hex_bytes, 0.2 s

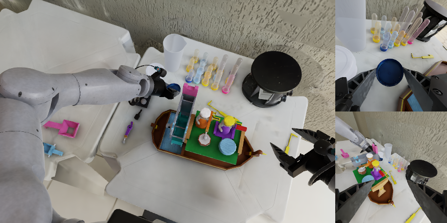R 316 604 178, -40 55 74, 86 -7 51, 74. L 19 834 449, 61 73 32, 67 -26 -69, 60. Camera 897, 0 92 39, 100 0 0

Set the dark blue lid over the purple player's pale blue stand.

79967E7C47D290F8751BA7D783572371D79C74BC6B
